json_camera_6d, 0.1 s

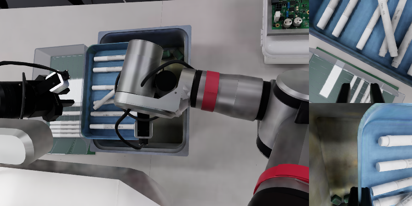R -21 -12 742, 3 14 99, -100 -2 3, 2. L -244 -15 775, 59 -7 80, 44 86 -25, 26. Camera 856, -26 -14 -96
{"right": {"position": [-0.021, -0.012, 0.742], "rotation": [-0.023, 0.989, -0.143, -0.999, -0.018, 0.033], "gripper": 0.002}, "left": {"position": [-0.244, -0.015, 0.775], "rotation": [0.679, -0.499, -0.539, 0.436, 0.864, -0.250], "gripper": 0.026}}

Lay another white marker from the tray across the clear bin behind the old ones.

{"right": {"position": [-0.021, -0.011, 0.742], "rotation": [-0.022, 0.990, -0.142, -0.999, -0.018, 0.032], "gripper": 0.000}, "left": {"position": [-0.190, -0.018, 0.722], "rotation": [0.585, -0.632, -0.509, 0.589, 0.762, -0.270], "gripper": 0.027}}
